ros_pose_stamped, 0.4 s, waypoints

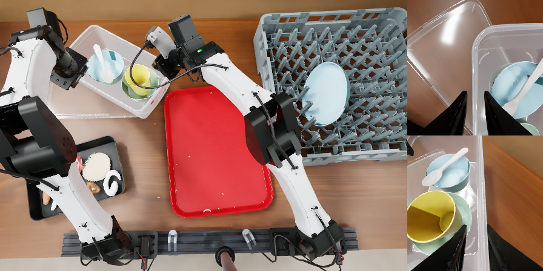R 523 160 97, 33 68 -66, 85 -52 -11, 27. L 473 398 102, 22 15 -96, 85 -51 11, 25. Camera 65 29 789, 30 -1 -95, -2 -100 0
right_pose: {position: {x: 0.5229, y: 0.1595, z: 0.0969}, orientation: {x: -0.804, y: -0.426, z: -0.335, w: 0.244}}
right_gripper: {position: 0.0267}
left_pose: {position: {x: 0.4726, y: 0.3983, z: 0.1016}, orientation: {x: -0.859, y: -0.493, z: -0.133, w: 0.013}}
left_gripper: {position: 0.0252}

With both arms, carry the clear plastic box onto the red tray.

right_pose: {position: {x: 0.5249, y: 0.1581, z: 0.0972}, orientation: {x: -0.808, y: -0.419, z: -0.335, w: 0.242}}
right_gripper: {position: 0.0104}
left_pose: {position: {x: 0.4724, y: 0.3981, z: 0.1024}, orientation: {x: -0.859, y: -0.493, z: -0.133, w: 0.013}}
left_gripper: {position: 0.0098}
